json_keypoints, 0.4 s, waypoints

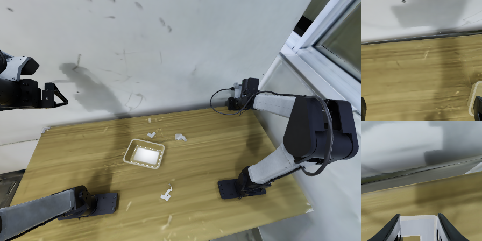R 413 -381 78, 59 -11 -80, -10 -99 7, 34. L 268 353 315, 47 -1 -88, 0 -100 1, 98. Camera -24 -11 623, 54 -10 -84, -10 -99 5
{"right": {"points": [342.2, -367.7, 173.8, 415.9, -354.5, 76.3, 410.7, -407.7, 79.9]}, "left": {"points": [211.6, 353.4, 421.2, 268.4, 293.4, 315.9, 268.1, 411.6, 314.8]}}

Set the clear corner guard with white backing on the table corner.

{"right": {"points": [371.1, -492.3, 137.7, 442.2, -466.0, 41.5, 444.3, -514.8, 42.1]}, "left": {"points": [211.7, 353.4, 421.2, 268.4, 293.4, 316.0, 268.1, 411.6, 314.9]}}
